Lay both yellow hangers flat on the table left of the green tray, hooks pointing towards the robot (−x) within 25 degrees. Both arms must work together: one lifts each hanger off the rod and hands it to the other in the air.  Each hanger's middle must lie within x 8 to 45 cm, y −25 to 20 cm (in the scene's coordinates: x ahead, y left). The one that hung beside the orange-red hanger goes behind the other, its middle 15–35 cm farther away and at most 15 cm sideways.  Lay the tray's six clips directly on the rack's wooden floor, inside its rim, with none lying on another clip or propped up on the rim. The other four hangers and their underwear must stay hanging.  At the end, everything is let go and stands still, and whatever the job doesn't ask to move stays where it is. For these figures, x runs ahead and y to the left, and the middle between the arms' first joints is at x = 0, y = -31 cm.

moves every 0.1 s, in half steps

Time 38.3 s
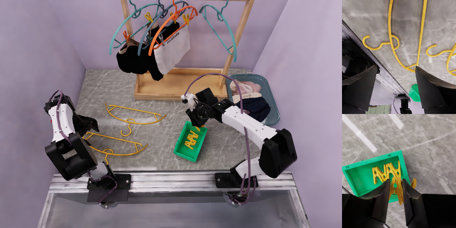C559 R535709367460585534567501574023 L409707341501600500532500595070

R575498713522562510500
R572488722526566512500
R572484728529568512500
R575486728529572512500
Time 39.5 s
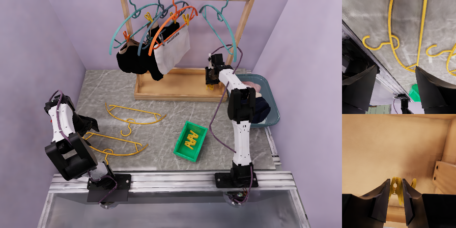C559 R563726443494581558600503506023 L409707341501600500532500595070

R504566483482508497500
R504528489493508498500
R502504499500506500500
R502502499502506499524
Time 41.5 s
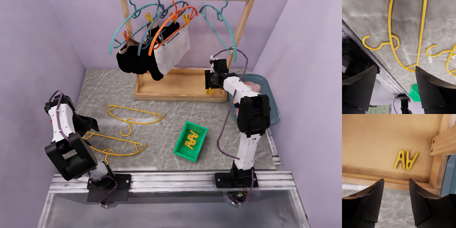C559 R561712423491575566599499514046 L409707341501600500532500595070

R404488324499418490495
R399494312494414490495
R400490309495412491495
R402490302492412491500
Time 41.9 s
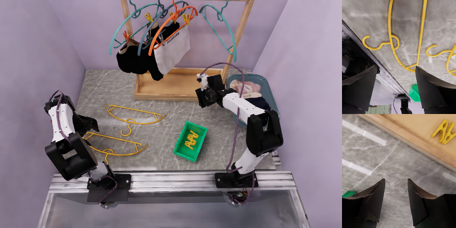C559 R547712394472578556587495550041 L409707341501600500532500595070

R407500293488414489500
R411510286482414489500
R421518291481418487500
R430520299478424487500
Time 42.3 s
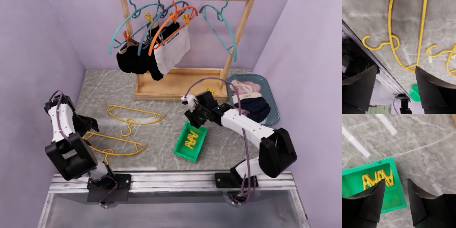C559 R532713364457582538560494580041 L409707341501600500532500595070

R454518342482442489500
R472514382484456490500
R492510433489474494500
R501506462490484495500
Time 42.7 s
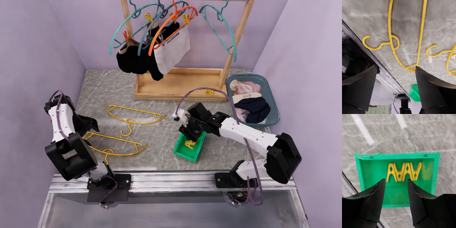C559 R527714349454585525543496590041 L409707341501600500532500595070

R503504473493490498500
R505502478493490498500
R503502479494490500500
R501500480494490500500
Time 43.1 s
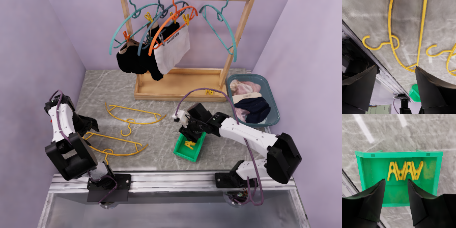C559 R527714348455586524542497591041 L409707341501600500532500595070

R501500483494492500500
R500500487497494500500
R499500493
hold
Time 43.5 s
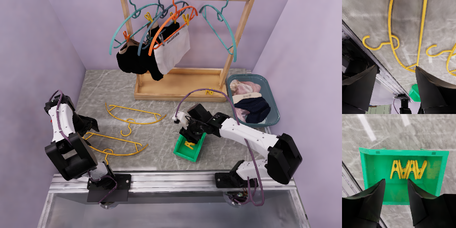C559 R527714346454587521539498592041 L409707341501600500532500595070

hold
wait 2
R494518502
R488534505
R477572510503500503500
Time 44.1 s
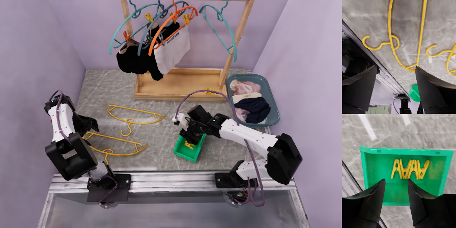C559 R528717345454587520538499593041 L409707341501600500532500595070

R462598517505500506500
R464598520507502505500
R470576523508504506500
R471532530512506511500
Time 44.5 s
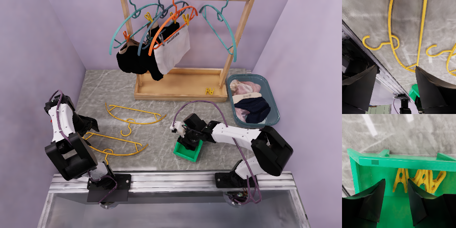C559 R526732344456588517535500594041 L409707341501600500532500595070

R475508532512506511500
R481500527509506508500
R489504520505506503500
R493506514503506500500
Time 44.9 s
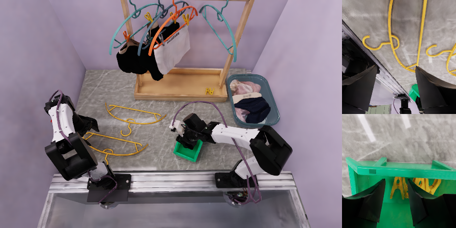C559 R524732346452585520535498594041 L409707341501600500532500595070

R495508512503506500500
R496506511501506502500
R498502510
R500500506
